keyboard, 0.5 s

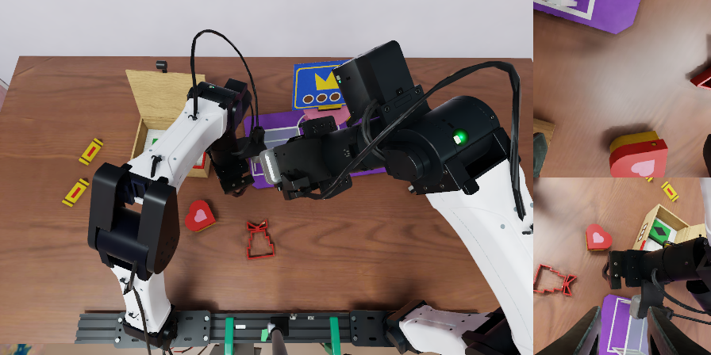R 29 440 180, -67 73 10, -29 -39 88, 28. L -77 694 261, 4 98 -18, 42 -18 -89, 94. Camera 793, 1 94 35, 100 -1 0

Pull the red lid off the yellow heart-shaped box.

L> a24 f17 s34 k4 j16
